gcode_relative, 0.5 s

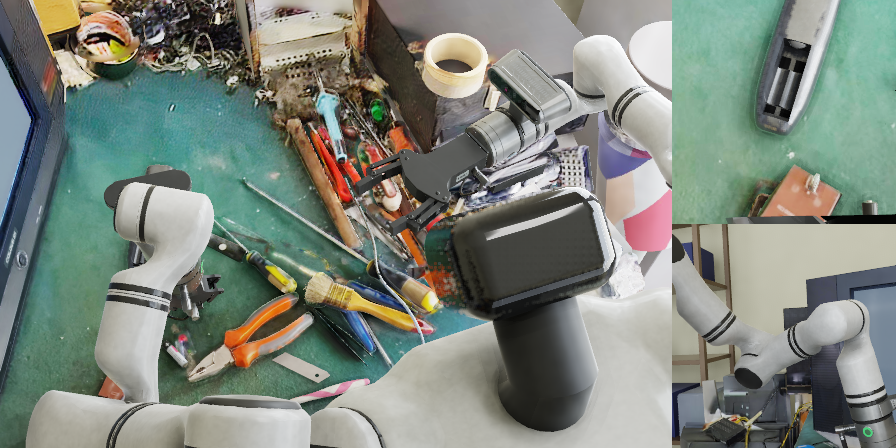R 311 -5 226, -23 97 -7, 97 23 0, 61. L 378 236 21, 24 -2 -97, -7 -100 0, 10. Camera -159 221 956, 53 -19 -83, -34 -94 0

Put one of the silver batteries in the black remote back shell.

T1 G91 G1 X0.0 Y0.0 Z0.0 A0.0 B0.0 C0.0 S62.0
T2 G91 G1 X59.5 Y26.5 Z16.5 A0.1 B0.1 C-10.0 S3.7
